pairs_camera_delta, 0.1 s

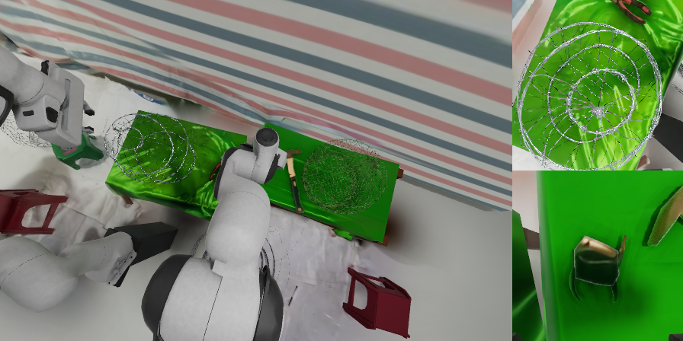R 30 -45 834, -2 21 98, 93 37 -7, 78. L -494 -147 535, 0 22 98, 16 96 -21, 45. Camera 900, 0 -22 -98

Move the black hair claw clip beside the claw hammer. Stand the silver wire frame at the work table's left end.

R: position x=+0 y=-1 z=+5 rotation rx=-0.6 ry=+0.9 rz=+0.1 | L: position x=+0 y=+0 z=+0
